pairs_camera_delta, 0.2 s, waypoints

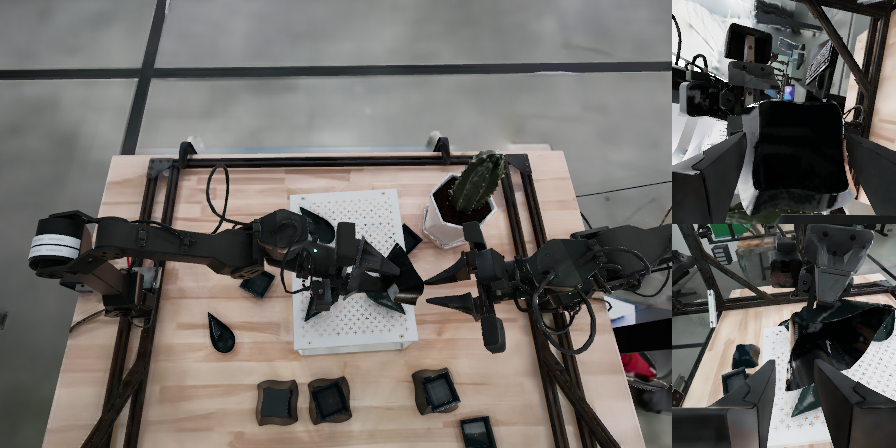R 150 105 617, -91 20 35, -1 -87 49, 23. L 83 89 644, 96 27 -4, -11 53 84, 63. Camera 914, 0 -39 -92

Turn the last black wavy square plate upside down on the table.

R: position x=+11 y=-20 z=-9 rotation rx=+2.1 ry=+0.3 rz=-9.3 grip=-23 | L: position x=+0 y=+0 z=+0 rotation rx=+0.0 ry=+0.1 rz=+0.0 grip=-42
